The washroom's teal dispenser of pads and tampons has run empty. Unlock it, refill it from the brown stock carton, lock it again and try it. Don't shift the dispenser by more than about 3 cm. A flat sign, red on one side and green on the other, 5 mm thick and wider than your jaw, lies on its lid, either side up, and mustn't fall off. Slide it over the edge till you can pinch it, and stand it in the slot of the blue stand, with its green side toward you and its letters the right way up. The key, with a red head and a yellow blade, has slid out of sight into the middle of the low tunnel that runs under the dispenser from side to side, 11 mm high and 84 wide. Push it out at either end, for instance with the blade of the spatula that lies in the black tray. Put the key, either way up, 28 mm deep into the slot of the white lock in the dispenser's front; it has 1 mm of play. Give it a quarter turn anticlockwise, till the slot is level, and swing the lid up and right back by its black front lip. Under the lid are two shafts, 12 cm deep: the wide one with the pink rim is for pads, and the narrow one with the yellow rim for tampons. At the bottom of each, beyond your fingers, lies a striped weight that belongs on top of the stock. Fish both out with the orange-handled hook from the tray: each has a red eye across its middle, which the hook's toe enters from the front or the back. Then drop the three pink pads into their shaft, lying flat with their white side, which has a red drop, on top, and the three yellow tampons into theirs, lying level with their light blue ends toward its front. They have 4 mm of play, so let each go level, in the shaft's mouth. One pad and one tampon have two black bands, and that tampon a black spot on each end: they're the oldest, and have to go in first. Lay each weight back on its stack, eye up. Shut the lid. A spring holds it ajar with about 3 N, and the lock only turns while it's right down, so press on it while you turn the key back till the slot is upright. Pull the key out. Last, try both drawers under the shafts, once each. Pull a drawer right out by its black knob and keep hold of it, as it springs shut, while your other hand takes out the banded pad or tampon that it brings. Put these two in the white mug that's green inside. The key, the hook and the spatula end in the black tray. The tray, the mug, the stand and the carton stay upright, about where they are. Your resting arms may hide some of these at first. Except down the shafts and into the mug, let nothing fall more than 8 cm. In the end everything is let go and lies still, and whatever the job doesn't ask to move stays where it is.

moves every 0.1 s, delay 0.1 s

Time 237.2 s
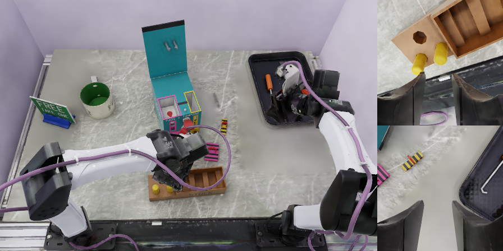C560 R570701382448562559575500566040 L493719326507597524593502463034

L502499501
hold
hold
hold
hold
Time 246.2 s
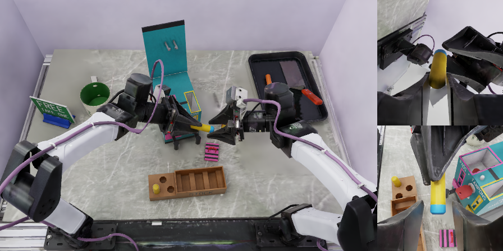C560 R519687355404524512511497599040 L513686355592538512529416546019

hold
hold
hold
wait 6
R500499499500500500460
R500499499500500500460
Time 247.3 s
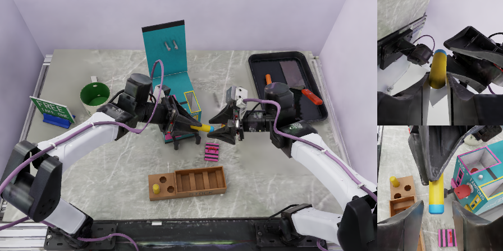C560 R519687355404524512512497599033 L513686355592538512529416546019

R500499499500500500474
R500499500500500500482
R500499500500500500482
R500499500500500500482
L500500500500500500524
L500500500500500500524
L496498498499501500522
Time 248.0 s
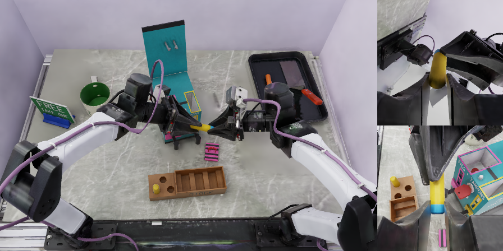C560 R519687355404524512512497599019 L513686355592538512529416546030

L492496495499502500500
R502500501500501499490 L475494492501502503500
R504501503499502499490 L461492488504502506500
R507502513496512494490 L451503475511504522493
R509502523493521490490 L449517463517506537493
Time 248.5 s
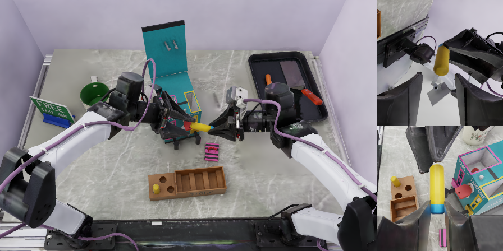C560 R519687355404524513512497599019 L505685355590542515531417546041

R507499537489535485490 L454534452522514552494
R504494547486546482490 L456546447526521562500
R498496549486553483490 L458560451527528566500
R499503553485558485490 L455568460528532567500
R501513554488562488490 L456572473529535563500
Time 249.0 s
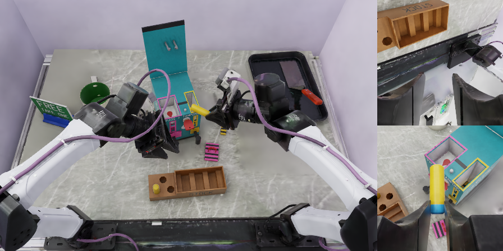C560 R518683366420541543548501588019 L494694336558580517579440513035

R503514555493564491490 L461571484529537558500
R499513551500559496490 L470564488520532546500
R495512547504554500490 L476553490512526536500
R494514536506540502490 L484529498508515522500
R490514528507527505490 L489514503506508513500
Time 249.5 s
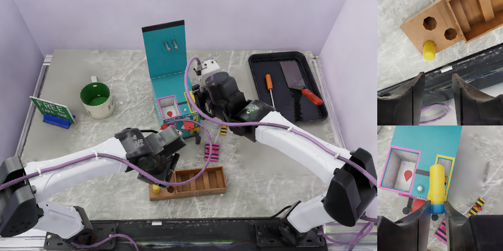C560 R513692380462555574589499546019 L485716325517596521594491467035

R494511519506516505490 L492507505504504508500
R496509513506510505490 L494505504503503506500
R499511508504507502490 L495505503502502505500
R500512505502505500490 L495505502501502505500
R499508505502504500490 L496505501501502504500
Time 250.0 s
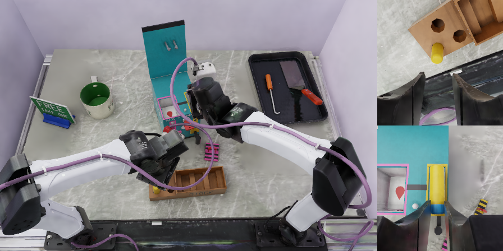C560 R511696384473552581595500532019 L484717326512596525593498463035

R499506505502503500490 L497505500500502504500
R499506505502503500490 L497503499
R499506504502503500490 L498501499
R499506504502503500490
R499506503501503500490
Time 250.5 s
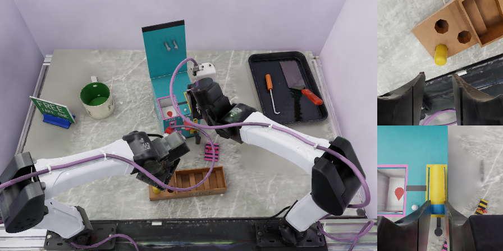C560 R511697384474551582595500531019 L483719326509596525592501461035

R499504502
hold
hold
hold
hold
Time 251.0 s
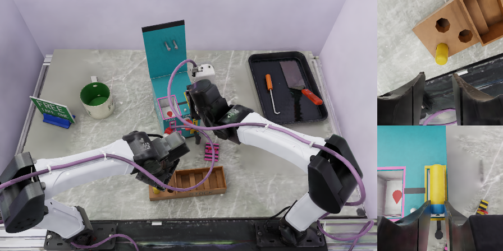C560 R511698385476550583596500528019 L482719326508597525592502461035

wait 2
R499500498499499499490 L503502501501499498500
R498501497498499499490 L505505502
R498500497 L506511502
R499500498498499498490 L507516503501500497500
L507520503501500497500
L507522503
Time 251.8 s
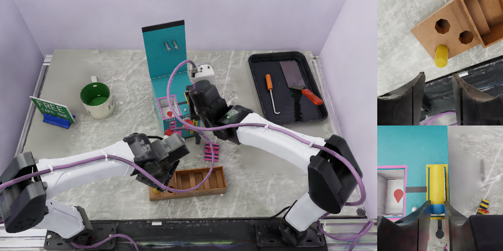C560 R511698384475551583596500529019 L482721326508597525592502461035

R499499500 L507521503
R498498501 L507520503
R497499502 L506515503501500498500
R498503501 L504511504500499499500
R499505500 L505507504
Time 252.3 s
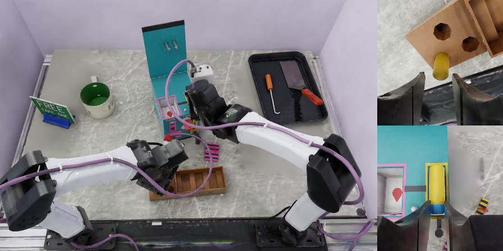C560 R511699384476552582596499529019 L482728325508597524592502461035

R499506500 L504505504
R499505500 L504503503
R499505499 L503503502
R499504500 L503503502
R499504500 L503503502
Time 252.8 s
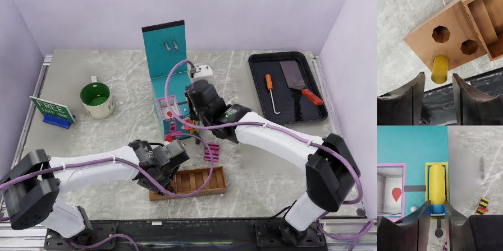C560 R511699384476553582596499529019 L482729326508597524592502461035

R500504500 L503502502
R499504500 L502502501
R500505500
R500504499
hold
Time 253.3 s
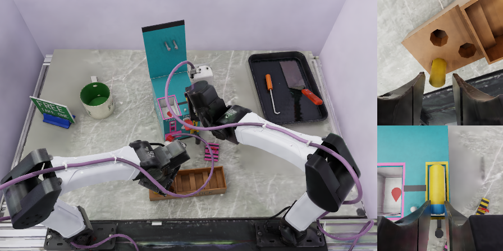C560 R510700384476552582596499529019 L483730326509596525592502461035

hold
hold
hold
R500501499499499500514
R500500499499499500511
R500501499499499500510 L500499500500500500466
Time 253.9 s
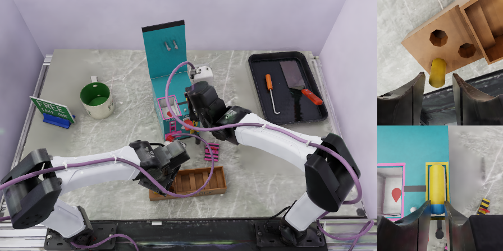C560 R510700385476552582596499529024 L483730326509596525592501461035

L499499500500500500466
R502497497 L499499500500500500478
R504493495 L499499500500500500482
R503481481498493500512 L499498500500500500482
R501469468496486502512 L499496499500500500482
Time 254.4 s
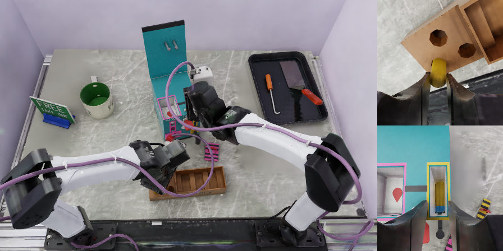C560 R510700384475552582596500529031 L483730326509597524592501461019

R503458444498468506510 L498489498
R504452427502454511500 L498482497500501501490
R505457416509443513500 L499471498
R502462415516437514500 L500461499
R494475424523439513500 L501451497498500498490
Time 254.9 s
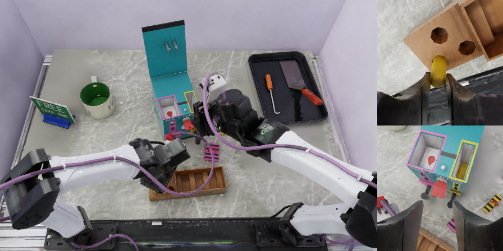C560 R513688363440547565576508565041 L483727326508597524592502461019

R486483432529441513500 L501446494496499496490
R485493451525456510500 L507441494486491486490
R488497469520469507500 L512440495477483478490
R492492485514483506500 L516440505468472468490
R495488495510491505500 L521440510463467460490
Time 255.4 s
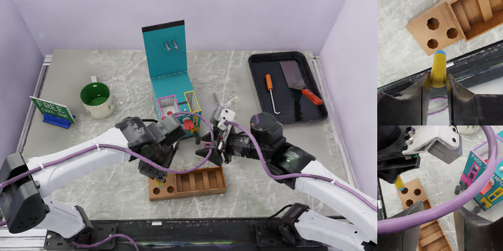C560 R512689342409530530530497595041 L486709328519597515595486472019

R497486499507495505500 L524442516461465454490
R498485501506497504500 L528442520461466450490
R499487501504498504500 L530445525462469446490
R500489501504499503500 L531447532465471443490
R500490501503499503500 L524464527468477451490
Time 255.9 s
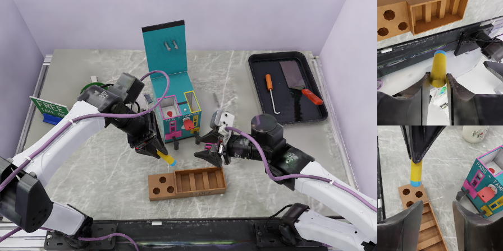C560 R511688341407526526525493597041 L489693340563578499574441533019

R500493501 L518474523473482459490
R500496501 L513479513482490472490
L509485507489495482490
L507486502495499489490
L506488500497500492490
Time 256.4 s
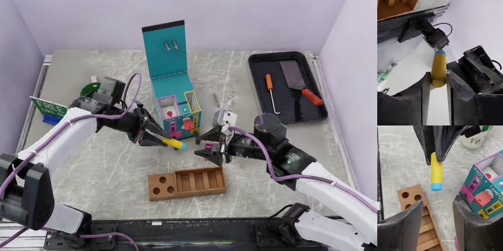C560 R511686341406523526524491597041 L492691347586551499540435565019

L504490499498501494490
L504491498499501494490
L503491498500502495490
L503491498500502495490
L503491498500502496490
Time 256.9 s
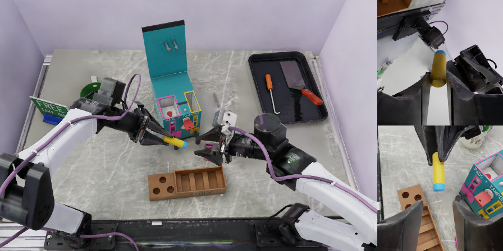C560 R511686341406523526524491597041 L493690347587549499537435566019

L502493499500501497490
L501495499
L501497500
L500498500
hold
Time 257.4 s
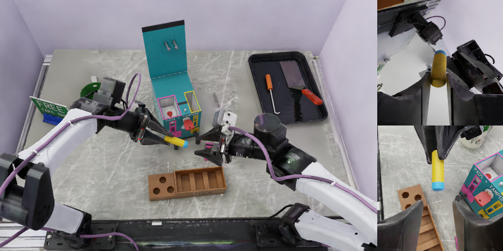C560 R511686341406523526524491597041 L493689347589546498536434567019

hold
R495499503501501501500
R490497506503502503500
R482500508503502503500
R477503509503502504500
R475506507501501503500
R477506507
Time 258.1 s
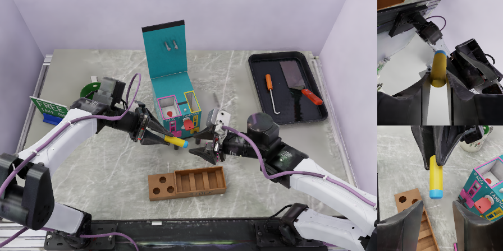C560 R506687343406522526524490597041 L493688347589546498536434567019

R483504504500501502500
R487500502500501502500
R492496501
R495494501
R496493501
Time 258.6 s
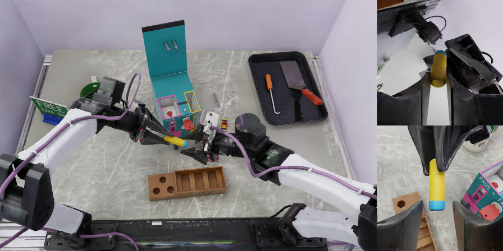C560 R501691344406523525523491597041 L493688347589546498535434566019

R496493500
R496494500
R497494500
R497495500
R498496501
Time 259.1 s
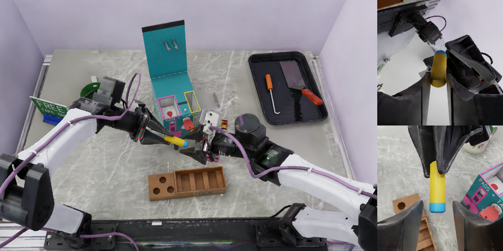C560 R501690344406522525524491597041 L493688347589546498535434566019

R499497501
R499498501
hold
hold
hold
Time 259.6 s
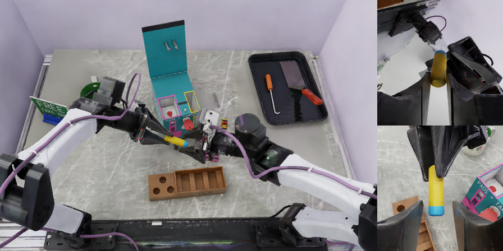C560 R500689345406521526525490596041 L493688347589546498536434566019

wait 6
R501500499500500499460
R501500499500500499460
R501500499500500499471
R501501500500500499482
R501500500500500499482
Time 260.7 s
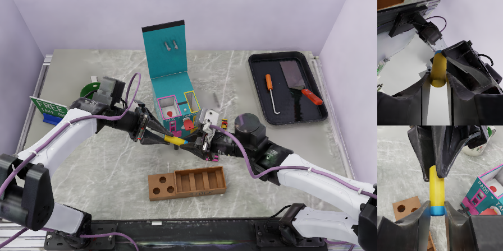C560 R500689345406521526525491596019 L493688347589546498536434566019

R501501500500500500482
L500500500500501500524
L500500500500501500524
L496498498500501499522
L492497496500502499500
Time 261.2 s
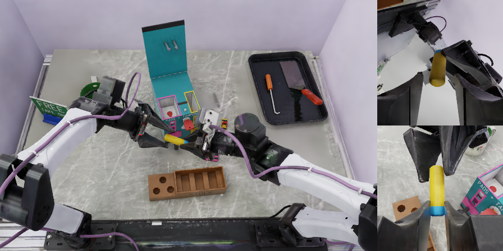C560 R500689345406521526525491596019 L493688347589546498536434566041

R503501501499501500490 L477494496502503502500
R504501502 L464490496504504504500
R511500514496511497490 L463499494509509514492
R517499524492520495490 L467513487512514523492
R522495543487534493490 L479530480515520533494
